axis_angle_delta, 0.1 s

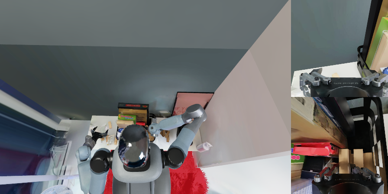R 328 -58 67, 28 23 -93, -8 -96 -26, 24. L 300 334 225, 79 -21 -57, -26 -97 -1, 104. Camera -89 -50 1445, 50 0 -87, -2 -100 -1

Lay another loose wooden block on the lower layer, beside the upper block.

right position: 0.0 -0.1 -0.8; rotation: -0.40 0.62 -0.68 0.2; gripper: 1.3
